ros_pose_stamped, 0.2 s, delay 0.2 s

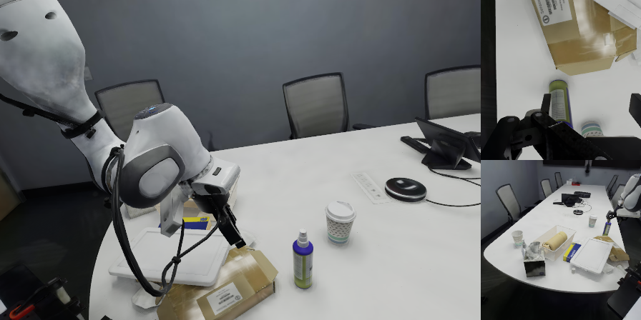R 496 -226 212, 25 -19 -95, 67 74 3, 80. Camera 130 -528 648, 72 52 -46, 53 -84 -11
pose: {position: {x: 0.4956, y: -0.2264, z: 0.2123}, orientation: {x: 0.360, y: 0.919, z: -0.043, w: 0.153}}
gripper: {position: 0.0799}

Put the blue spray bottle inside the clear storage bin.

pose: {position: {x: 0.5319, y: -0.2843, z: 0.2153}, orientation: {x: 0.304, y: 0.935, z: -0.052, w: 0.177}}
gripper: {position: 0.0802}
